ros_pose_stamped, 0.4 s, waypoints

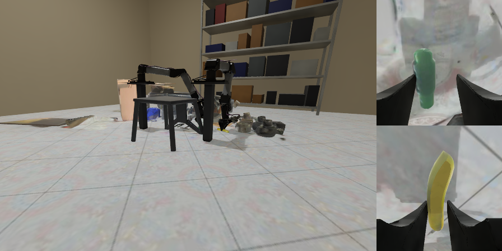R 286 -323 18, -6 -19 -98, -96 26 1, 26. L 248 -146 48, 40 -17 -90, -3 -99 17, 56. Camera -979 -711 366, 84 49 -24, 50 -86 1
right_pose: {position: {x: 0.2862, y: -0.3230, z: 0.0177}, orientation: {x: 0.605, y: -0.790, z: 0.058, w: 0.081}}
right_gripper: {position: 0.0262}
left_pose: {position: {x: 0.2482, y: -0.1459, z: 0.0475}, orientation: {x: 0.975, y: 0.002, z: 0.203, w: 0.086}}
left_gripper: {position: 0.0555}

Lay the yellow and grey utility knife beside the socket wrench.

right_pose: {position: {x: 0.2993, y: -0.3161, z: 0.0779}, orientation: {x: 0.623, y: -0.777, z: 0.070, w: 0.066}}
right_gripper: {position: 0.0007}
left_pose: {position: {x: 0.2473, y: -0.1240, z: 0.0877}, orientation: {x: 0.975, y: 0.003, z: 0.203, w: 0.086}}
